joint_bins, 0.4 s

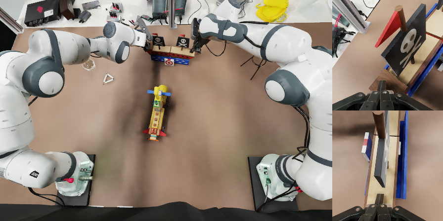R joints 28 51 -3 -74 34 132 -81, 685 -118 98, 2 42 -91, 100 -9 -2, 0. L joints -16 45 -12 -96 5 176 39, 730 158 117, 48 -34 -81, -83 -48 -29, 0. Camera 10 0 946, 31 4 -95, 1 -100 -4

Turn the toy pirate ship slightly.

129 128 127 129 126 126 130 1 128 127 128 128 128 127 128 0
